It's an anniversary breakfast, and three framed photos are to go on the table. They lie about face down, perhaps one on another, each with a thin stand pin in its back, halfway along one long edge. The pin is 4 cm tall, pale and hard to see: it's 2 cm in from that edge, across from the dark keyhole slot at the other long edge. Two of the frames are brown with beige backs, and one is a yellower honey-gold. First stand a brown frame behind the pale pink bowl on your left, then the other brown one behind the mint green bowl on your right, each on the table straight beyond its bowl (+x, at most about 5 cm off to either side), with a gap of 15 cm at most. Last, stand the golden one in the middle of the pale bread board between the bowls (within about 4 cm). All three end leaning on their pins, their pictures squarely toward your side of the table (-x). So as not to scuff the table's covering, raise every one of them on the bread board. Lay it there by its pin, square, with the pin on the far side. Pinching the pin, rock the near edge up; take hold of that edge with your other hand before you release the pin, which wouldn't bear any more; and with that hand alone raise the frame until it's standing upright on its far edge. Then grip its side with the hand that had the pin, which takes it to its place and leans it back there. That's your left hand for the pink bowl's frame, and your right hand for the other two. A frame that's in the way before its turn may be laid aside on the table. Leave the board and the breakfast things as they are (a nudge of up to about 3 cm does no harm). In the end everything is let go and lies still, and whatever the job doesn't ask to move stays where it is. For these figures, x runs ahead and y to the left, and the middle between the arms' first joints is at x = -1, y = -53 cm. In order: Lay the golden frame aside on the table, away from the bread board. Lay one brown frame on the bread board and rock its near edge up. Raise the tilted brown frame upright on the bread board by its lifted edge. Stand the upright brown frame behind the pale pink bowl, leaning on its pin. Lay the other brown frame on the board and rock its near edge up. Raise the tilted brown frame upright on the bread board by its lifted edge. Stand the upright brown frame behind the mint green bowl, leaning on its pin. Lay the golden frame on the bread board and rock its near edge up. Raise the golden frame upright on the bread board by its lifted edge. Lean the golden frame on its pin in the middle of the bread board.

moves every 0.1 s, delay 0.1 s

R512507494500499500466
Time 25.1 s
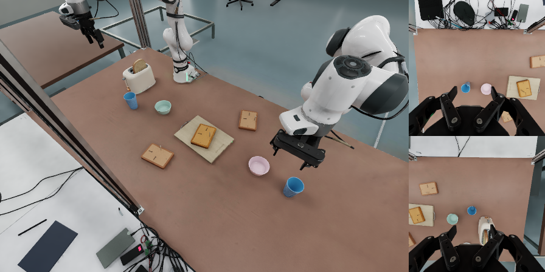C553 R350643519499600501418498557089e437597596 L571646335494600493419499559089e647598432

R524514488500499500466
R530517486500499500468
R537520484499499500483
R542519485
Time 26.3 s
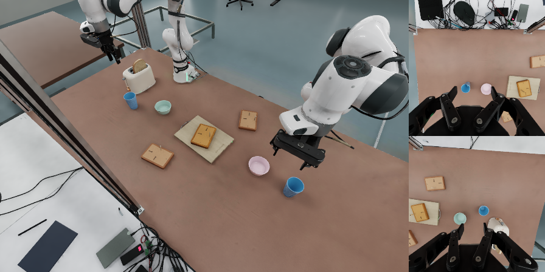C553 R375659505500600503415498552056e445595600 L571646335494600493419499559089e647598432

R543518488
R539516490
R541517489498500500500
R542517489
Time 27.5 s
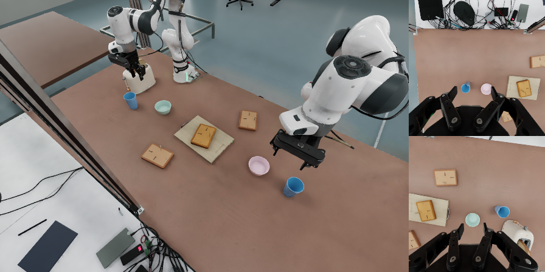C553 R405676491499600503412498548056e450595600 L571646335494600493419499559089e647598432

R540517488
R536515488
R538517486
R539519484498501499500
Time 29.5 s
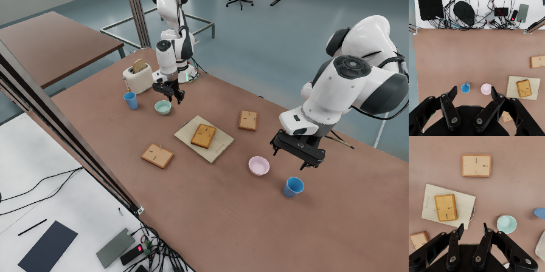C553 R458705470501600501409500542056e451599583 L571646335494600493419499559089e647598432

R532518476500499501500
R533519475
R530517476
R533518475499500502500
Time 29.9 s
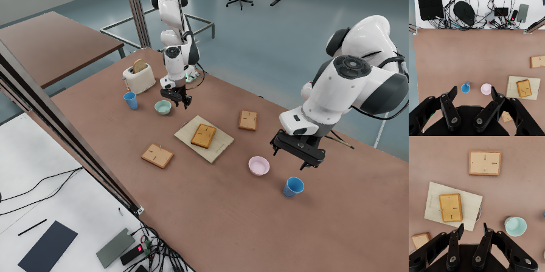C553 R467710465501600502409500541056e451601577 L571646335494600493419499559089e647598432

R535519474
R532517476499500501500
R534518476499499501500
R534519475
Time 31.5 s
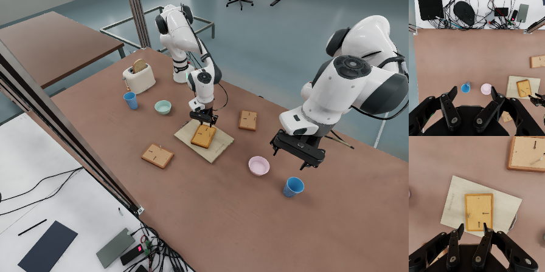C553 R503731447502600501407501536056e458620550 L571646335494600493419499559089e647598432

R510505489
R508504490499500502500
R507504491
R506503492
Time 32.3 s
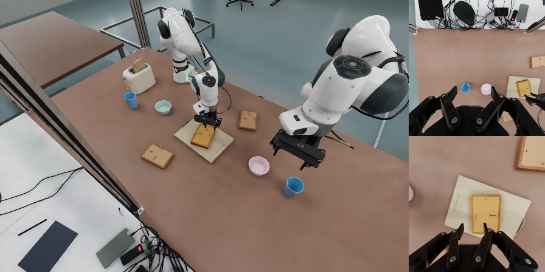C553 R509734444503600501406502535056e460624547 L571646335494600493419499559089e647598432

R499499496500502503500
R498499497500502503500
R498498497500501503500
R498498497500501503500
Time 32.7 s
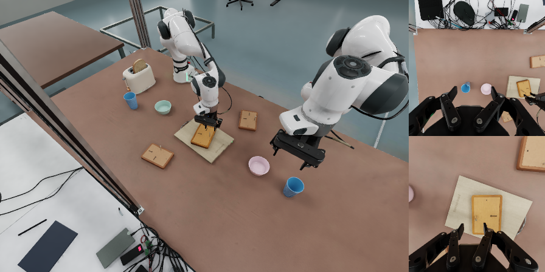C553 R509734444503600500406502535056e460625546 L571646335494600493419499559089e647598432

R498498497500501503500
R498499498500501503500
R498499498500501503500
R498499498500501503500
R498499498500501503500
R498499498500501503500
R499499498
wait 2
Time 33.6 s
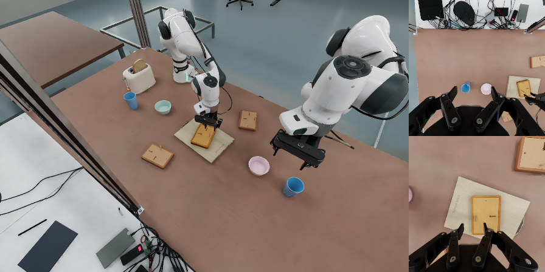C553 R508734443500600500407500535056e461625546 L571646335494600493419499559089e647598432

hold
hold
hold
hold
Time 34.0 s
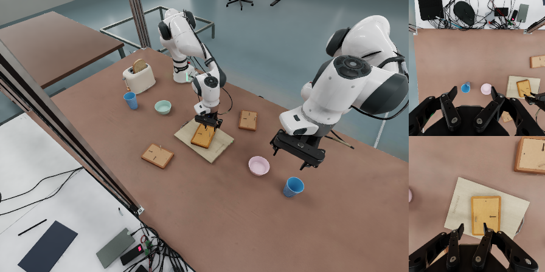C553 R508734443500600501407500536056e461626545 L571646335494600493419499559089e647598432

hold
R499510502500501500500
R498521503499502501500
R498530502
R499534502
R500528501
R501523501
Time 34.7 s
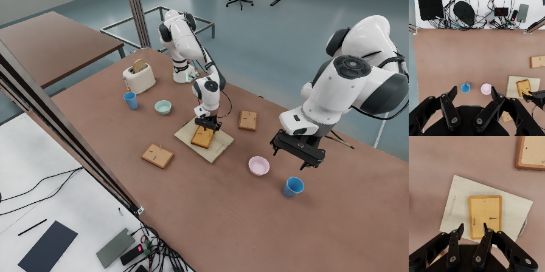C553 R507741444498600501407498537056e461628544 L571646335494600493419499559089e647598432

R500517501
R500514500
R500512501
R501509501
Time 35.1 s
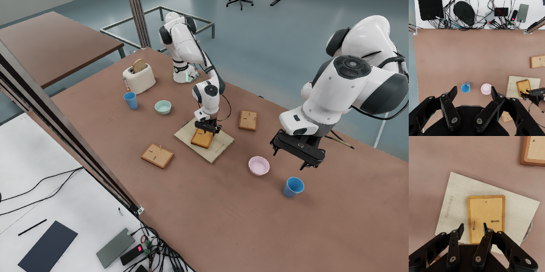C553 R507747443498600501407498537056e462631542 L571646335494600493419499559089e647598432

R501509501
R501509501
R501510501
R500510501
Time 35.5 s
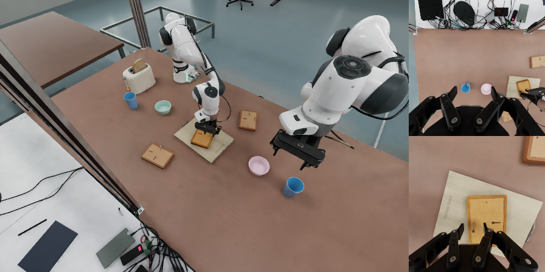C553 R507749443498600501407498537056e462632541 L571646335494600493419499559089e647598432

R500508501
R500505501
R501503501
hold
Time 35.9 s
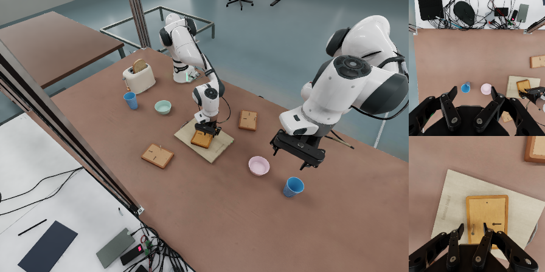C553 R507751443499600501407498537056e462633541 L571646335494600493419499559089e647598432

R500501502
R500500502
R499500502
R499500502
R499500502
R500500502
R500500502
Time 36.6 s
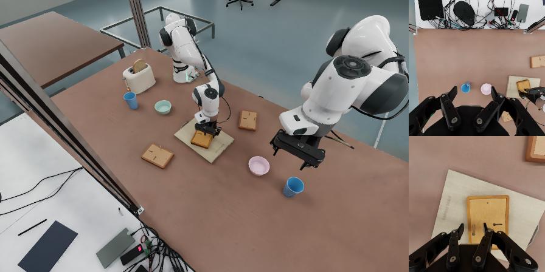C553 R508751443499600501407499537056e462633541 L571646335494600493419499559089e647598432

R499500503
R499499502
R499499502
R499498502
R499498502499500500460 L495511509500498496466
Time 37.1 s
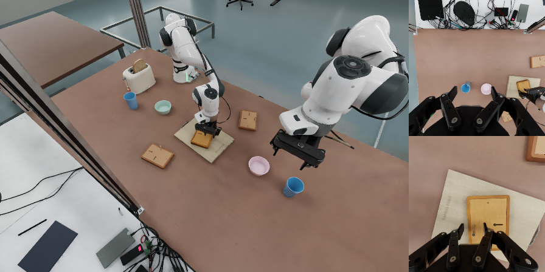C553 R508751443499600500407499537056e462633541 L571646335494600493419499559089e647598432

R499498502499500500460 L490522517501496493466
R499498502500500500460 L488526520501495492467
R499489503500500500462 L486531524501495489483
R499479503500500500477 L487533524500494487500
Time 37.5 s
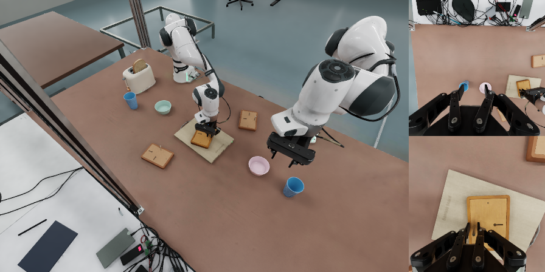C553 R508751443499600500407499537019e462632541 L567651339498600495418501557057e646598432

R499474503500500500487 L491528521500494488500
R501468512500503500494 L491529522500494488500
R503464522501506500494 L491530523500494488500
R504467527501507500493 L494526520499494489500
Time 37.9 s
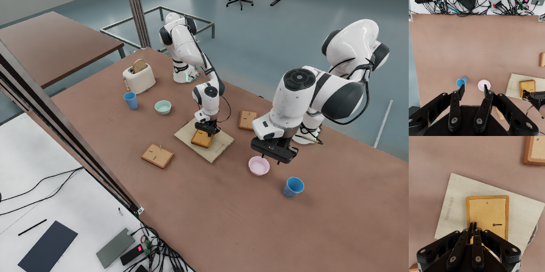C553 R508747442499600498408500539007e462630543 L562662347509600498415509553056e642600431

R506472540502510500493 L493528523499494489500
R508478550502513499493 L493529525499493488500
R507483549502513499493 L495525522498494489500
R508486551502514498494 L494527524498494489500
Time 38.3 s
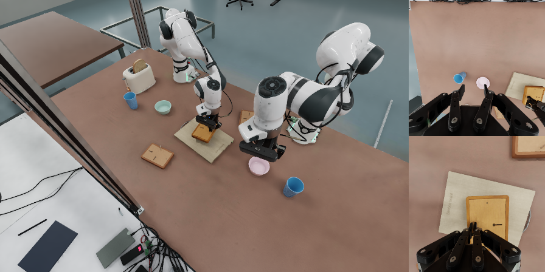C553 R510743449497600499412498547007e463625547 L559670354517598499414516548056e639601430

R508487552501515498493 L494528526498494490500
R507488546501514498493 L497524523498495491500
R507488548500515498493 L497526525497494491500
R508488550500516498493 L498527527497494491500
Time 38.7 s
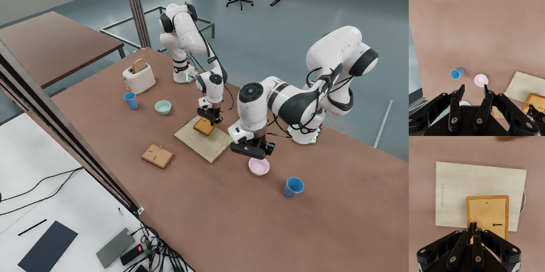C553 R513742461497600501419497559007e464618553 L556678362525597501413522544056e635602430

R506488545500514498493 L499523524497495491500
R506488547500515498493 L500524527497495492500
R506487549500516498493 L500525529496494492500
R505487543500514498493 L502522526496495493500
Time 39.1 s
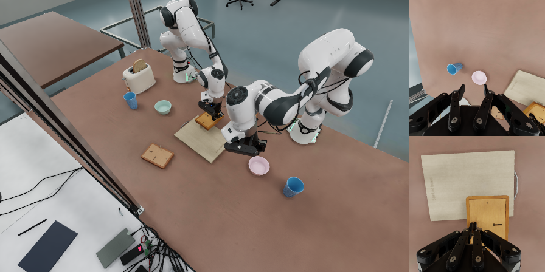C553 R516742472498600501429497570007e465613559 L554686371531595502412528539056e632603430

R506488546500515499493 L502523528496495493500
R507488548499516499493 L502525530495495494500
R507488543499514498493 L502522526495495495500
R507489546499515498493 L502524528494495496500
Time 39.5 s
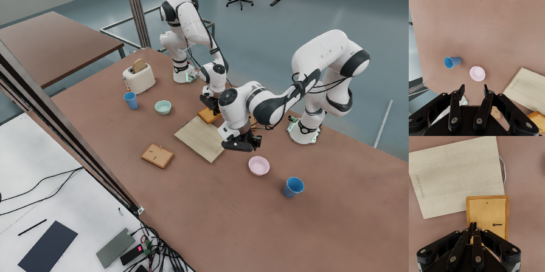C553 R519742485497600502441497581007e466608566 L553694382538593503412534534056e631603432

R507488548500516498493 L502525530494495497500
R505489542500514499493 L503522526494496497500
R506492544499515499493 L504522530494496498500
R507495545499516498493 L506521533494495498500
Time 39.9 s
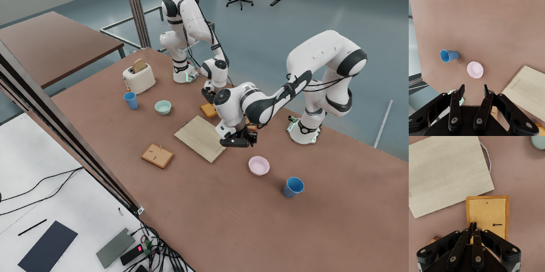C553 R521742496497600503453496588007e467605572 L553701391541591502412538529056e630603434

R506496541499514498493 L506518529494496499500
R506499542500514498493 L509518533494495500500
R505501541499514499493 L510517536493495501500
R505501535499512498493 L511513532494495502500
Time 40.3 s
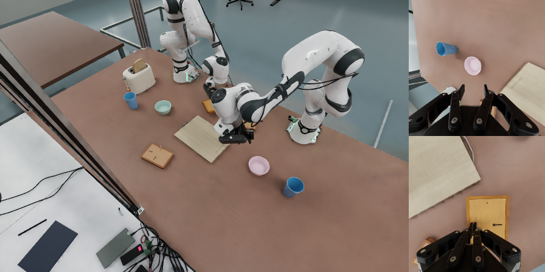C553 R523745507497600503465496594007e468603576 L553709401542591501412541523056e629603436

R504504530499510498493 L514513536494495502500
R502506525499508498493 L516512538494495503500
R501504519499507499493 L515510535494495503500
R500505513499505499493 L516511539494495504500
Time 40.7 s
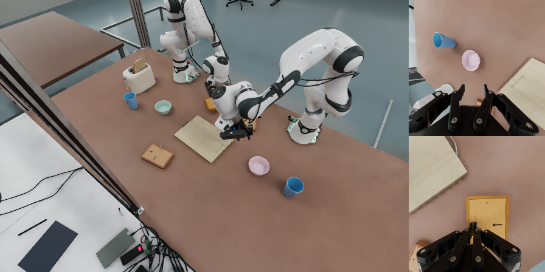C553 R525749514498600503473496596007e468603578 L555714411542591498411542518056e631602439

R500507508499503499493 L517511541494495505500
R500506503 L516509537495495505500
R499508501 L519509540495495505500
R500510500 L520509542495494506500
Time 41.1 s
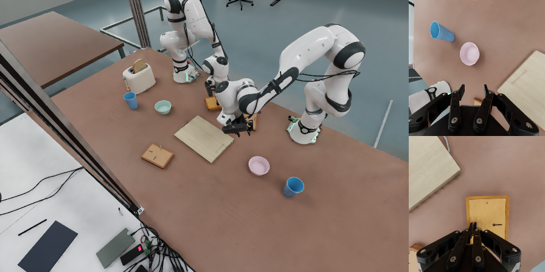C553 R525751516498600503476497597007e469603577 L558719421541591494410541513056e634600443

R500510499 L518508538496494506500
R500509500 L520508540495494507500
R501508500 L521508541495494507500
R501505499 L520506537495494507500
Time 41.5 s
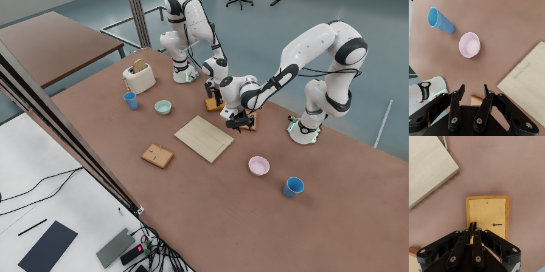C553 R525754516498600503476496597007e470604575 L561723432537592491408538507056e638598447

R501504499 L522506539495495508500
R501504499 L523506541495494508500
R501503498 L521504536495495508500
R501503499 L523504537495495508500
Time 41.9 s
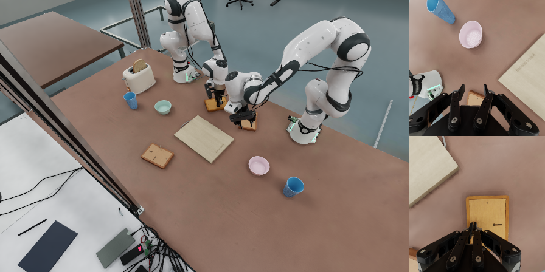C553 R525755516499600503476497597007e470605574 L565727443533594487406533502056e643597451

R501503499 L524504538495495509500
R500503500 L522503534495495509500
R500503500 L524503535495495510500
R500503500 L525502537494494510500
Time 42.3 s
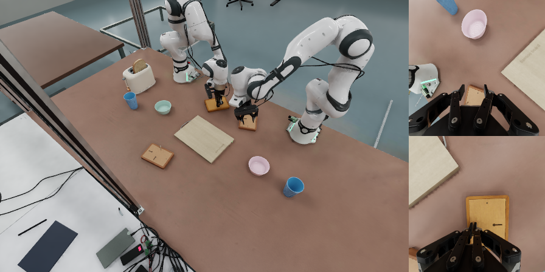C553 R525755516499600503476497597007e470605574 L569730453528595484404528499056e648596454

R500503500 L523501532495495510500
R500503500 L524501533494495510500
R500503500 L525502535494495511500
R500503501 L523501530495495510500
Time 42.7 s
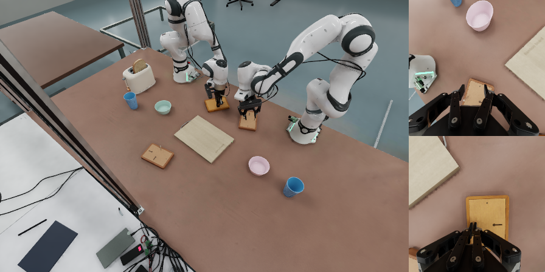C553 R525755516499600502476497597007e470605574 L575732465521595479402520493056e654595459

R500503501 L524501532495495511500
R500503501 L523501529495496511500
R500503501 L521500527495496511500
R500503501 L516498518496496508500
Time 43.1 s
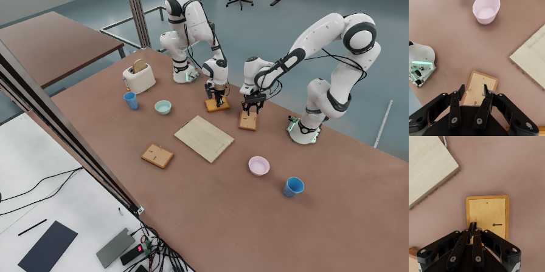C553 R525755516499600502476498597007e470605574 L580734475515596475401513490056e659595461

R500503501 L513498514497496508500
R500503501 L511497511498496507500
R499503501 L510498511498497507500
R499503501 L510498511498497506500
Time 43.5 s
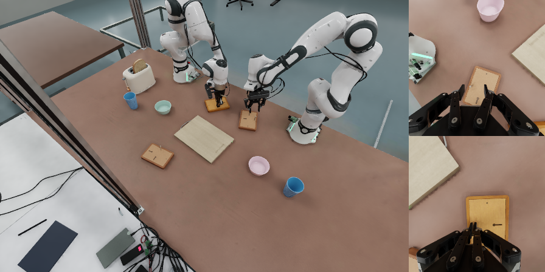C553 R525755516499600502476498597007e470605574 L584735481511595472401508488056e662596463

R499502501 L509497509498497506500
R499502501 L508497507498498506500
R499502501 L507497506498498506500
R499502501 L507497505498498506500
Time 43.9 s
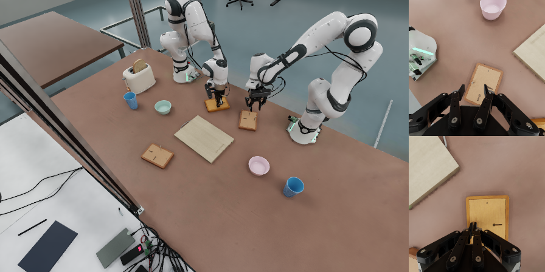C553 R525755516499600502476498597007e470605574 L586736485509595471401505487056e663596464

R499502501 L507496504498498506500
R499502501 L505496501499498505500
R499502501 L503495499499498505500
R499502501 L502495497499498504500
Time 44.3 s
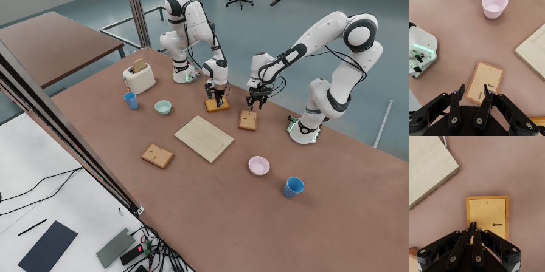C553 R525755516499600502476498597007e470605574 L587737487508595470401504487056e663596464

R499502501 L502495496499498504500
R499502501 L502495496499499504500
R499502501 L502495496499499504500
R499502501 L502495496499499504500
R499502501 L502494496499499504500
R499502501 L502494496499499504500
R499502501 L502495497499499504500
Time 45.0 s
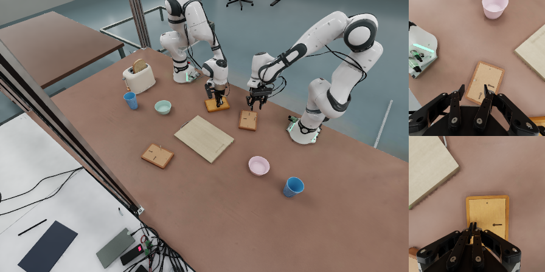C553 R525755516499600502476498597007e470605574 L587736486507595470401503486056e664596465

R499502501 L501495498500499503500
R499502501 L501496499500499503500
R499502501 L501496499500499503500
R499502501 L502497499
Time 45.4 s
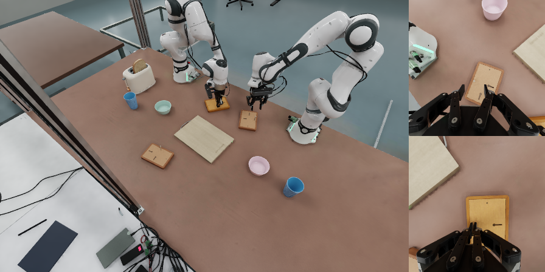C553 R525755516499600502476498597007e470605574 L587736486506595469401502486056e665596465

R499502501 L502497499
R499502501 L502496499
R499502501 L502496499
R499502501 L501496499
R499502501 L501496499
R499502501 L502496499
R499502501 L502496499
R499502501501500500540 L502496499
R499502501501500500540 L502496499
R499502501501500500540 L502496499
R500500500500500500540 L501497499
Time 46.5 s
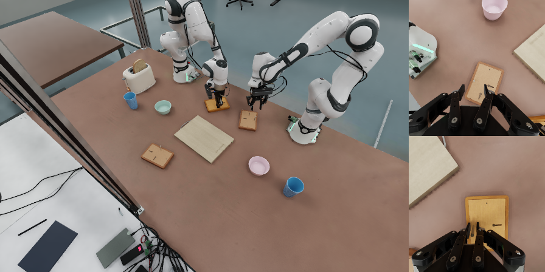C553 R525757516499600503476497597032e470605574 L587736486506595469401502486056e666596465

R501497499500500500528 L501497498
R501496498499500500517 L500498499
R501495498
R501495498
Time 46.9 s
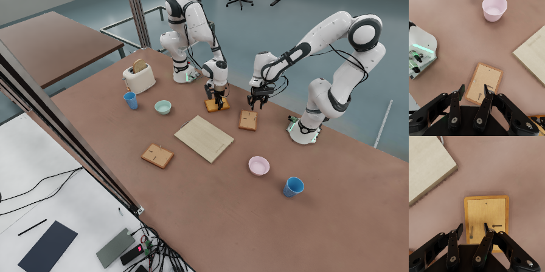C553 R525757516499600503476497597061e470606573 L587735485504595469401499486056e669596465

R500495499
R500495499
R500495499
R500495499
R500495499
R500495499
R500484499 L502511500
R500472498 L503522499
R500460499 L504531497
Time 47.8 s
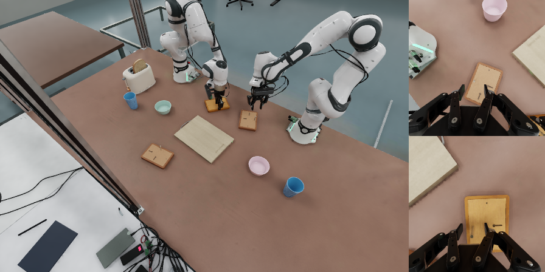C553 R525756515499600502476498597061e470605575 L588736486503595469401499485056e668596465

R499452501 L504537495499499498500
R498448504 L501538493
R497451505 L499536494
R496460506502498499500 L498531497501501497500
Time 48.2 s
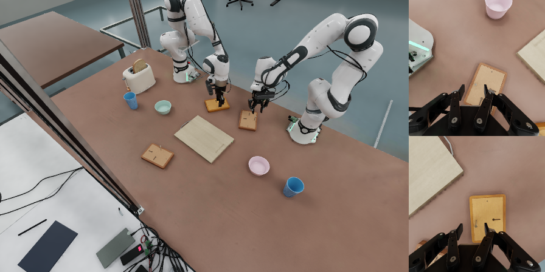C553 R526744514498600500478500597061e468601582 L589744483503595468401497484056e662596465

R495467506503498499500 L498527498501501497500
R495474506503498499500 L498522498
R495478506503498499500 L498519498
R496481506503498499500 L498517499
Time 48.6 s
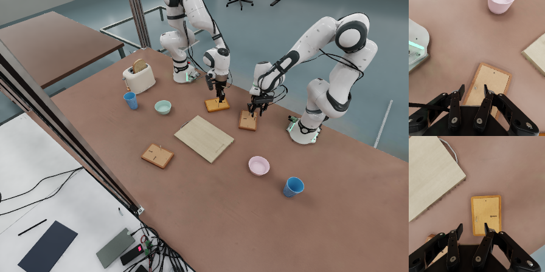C553 R526737514498600500478500597061e466599588 L590749482504595469401499484056e654596464

R497483506503498499500 L498514499
R498484506503498499500 L498514499
R498484506503498499500 L498514499
R498483506504498499500 L497515498
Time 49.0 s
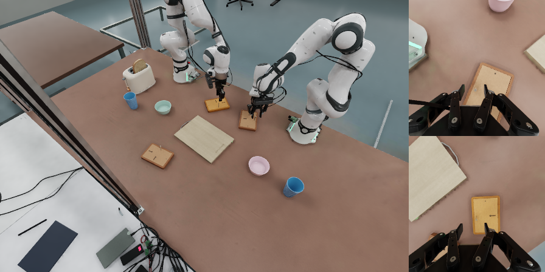C553 R525734514498600499478500597061e466598590 L590751482504595468401499484056e651596463

R498483505504498499500 L498516499
R498485505503498499500 L498514499
R499488505503498499500 L498512500
R499491506503498499500 L497509501
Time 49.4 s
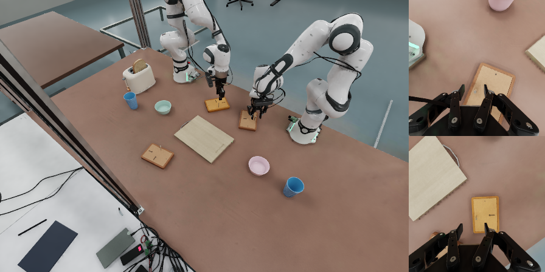C553 R525732514498600500478500597061e465598592 L590754481504595468401499484056e648597462

R499492506503498499500 L496507500
R498493505503498499500 L496507500
R498493505503498499500 L496506500
R498493505503498499500 L496506500
R498493505503498499500 L496506500
R498493505503498499500 L496506500
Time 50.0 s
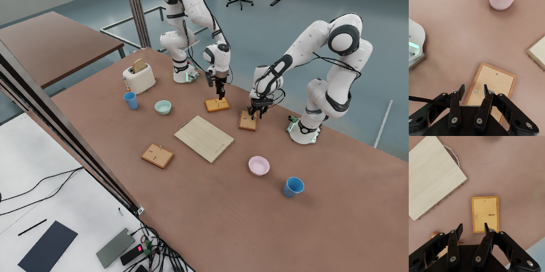C553 R525732515498600500477499597061e465598592 L590754481504595468401499484056e647597461

R498493504503499499500 L496506500
R499494502 L496506501
R500496501 L497506502
L497504502
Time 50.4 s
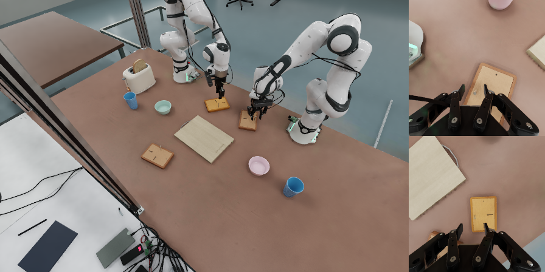C553 R525730515499600502477498597061e464597593 L590755481504595468401499484056e645597461

L497502503
L496500502
L496499502
L496499501
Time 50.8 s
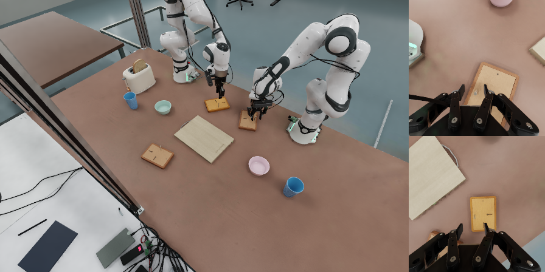C553 R525730516499600503476497597061e464597593 L590756481505595469401500484056e643597460

L496499501
L496499501
L496499501
L496499501
L497499501
L498499501
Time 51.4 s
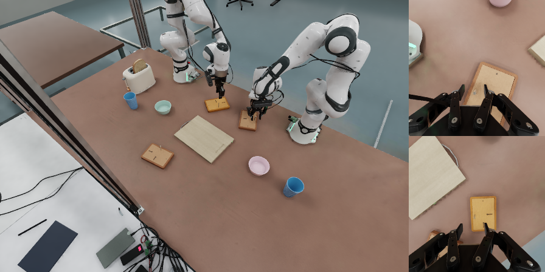C553 R525730515499600503476497597061e464597593 L589756481504595469401500485056e643597460

hold
hold
hold
hold
R500501500500500500514 L500500499500500500460
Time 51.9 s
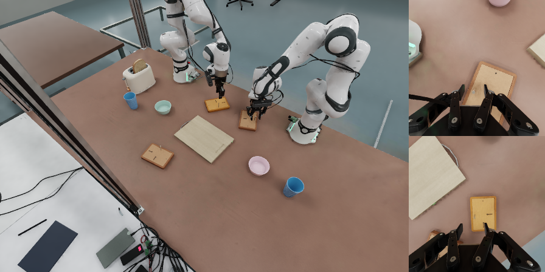C553 R525730515499600503476497597061e464597593 L589755481504595469401500485056e643597460

R500501500500500500514 L500500499500500500460
R500501500500500500512 L500500499499500500460
L501500499499500500461
L501500500500500500476
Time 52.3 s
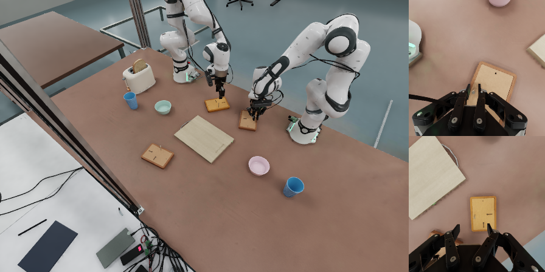C553 R525730515499600503476497597075e464597593 L589756481504595469401499485014e643597460

L501500500500500499487
L501500500500500499492
L501500500500500499492
L501500500500500499492
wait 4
L501488500
L501477500
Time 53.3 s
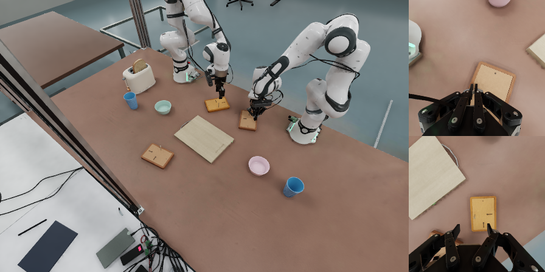C553 R525730515499600503476497597074e464597593 L589755481505595469401500484009e644597460

L494467496501506499492
L486459490501512501492
L473459482502519503492
L464462477503523504492
